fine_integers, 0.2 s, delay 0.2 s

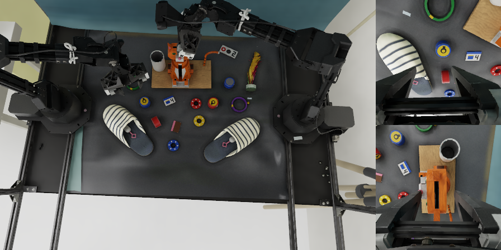R 184 15 211, -1 36 -93, 100 2 0, 54. L 50 186 135, -5 -3 -100, 45 -89 0, 58. Camera -269 -23 943, 23 0 -97, 4 -100 1
18415,1478,21087,-19946,-20368,-3742,5374,5049,18603,13450,30378,7303,-934,5804

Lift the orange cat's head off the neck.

18263,1387,20434,-19998,-20389,-3527,5290,5049,18603,13450,30366,7299,-934,5796
